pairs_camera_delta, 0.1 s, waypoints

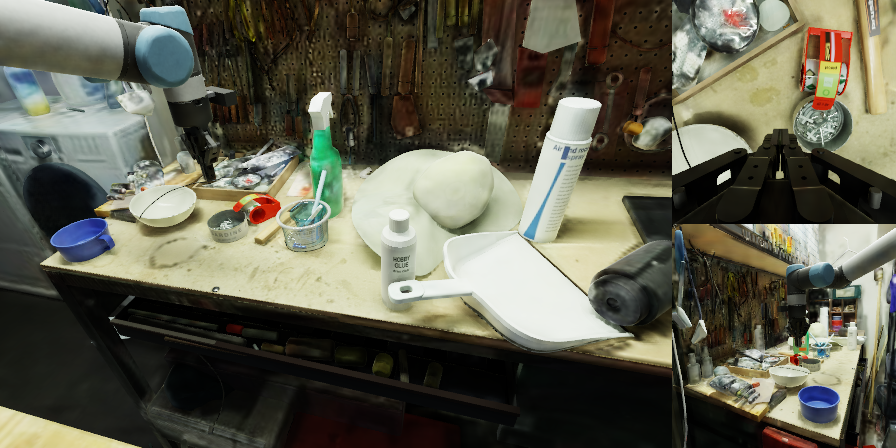R -273 -111 781, 7 84 54, 72 34 -61, 1. Camera 443, -7 -83 -55

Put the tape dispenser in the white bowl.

position x=+11 y=+1 z=+1 rotation rx=+0.1 ry=+0.0 rz=-0.2 grip=+40
